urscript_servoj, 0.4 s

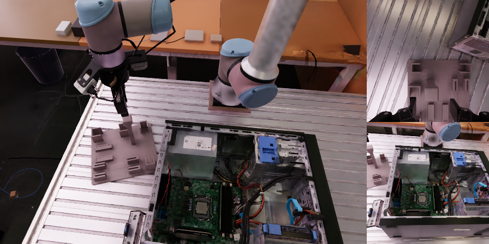R joints 20 -97 118 -111 -90 2, 267 -344 198, 0 0 -100, 95 32 0, 55. Camera 744 -117 756, -62 -6 -79, -10 100 0
servoj([0.3543, -1.6905, 2.0655, -1.9457, -1.5747, 0.0343])
rq_move(94)

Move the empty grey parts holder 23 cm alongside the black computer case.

servoj([0.3511, -1.6184, 2.1847, -2.1464, -1.5701, 0.0223])
rq_move(96)
